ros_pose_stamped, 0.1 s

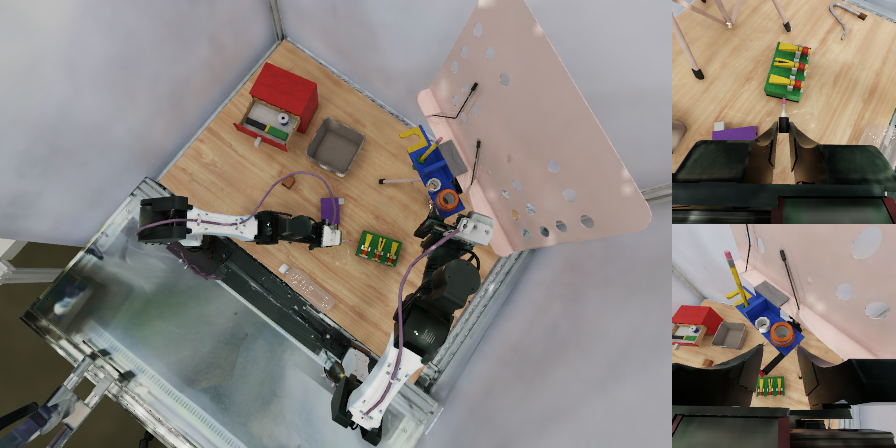R 410 -226 434, 93 28 -25, 29 -96 0, 53. L 262 -54 97, 46 -76 -46, -85 -52 0, 15. Camera 170 -107 1087, 13 8 -99, 60 -80 1
right_pose: {position: {x: 0.4105, y: -0.2264, z: 0.4339}, orientation: {x: -0.781, y: -0.115, z: -0.607, w: 0.092}}
right_gripper: {position: 0.0528}
left_pose: {position: {x: 0.2621, y: -0.0544, z: 0.0971}, orientation: {x: 0.746, y: -0.417, z: 0.453, w: 0.254}}
left_gripper: {position: 0.0152}

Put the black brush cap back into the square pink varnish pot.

right_pose: {position: {x: 0.4104, y: -0.2263, z: 0.4340}, orientation: {x: -0.780, y: -0.114, z: -0.608, w: 0.093}}
right_gripper: {position: 0.0516}
left_pose: {position: {x: 0.2715, y: -0.0256, z: 0.1458}, orientation: {x: 0.801, y: -0.341, z: 0.432, w: 0.234}}
left_gripper: {position: 0.0000}
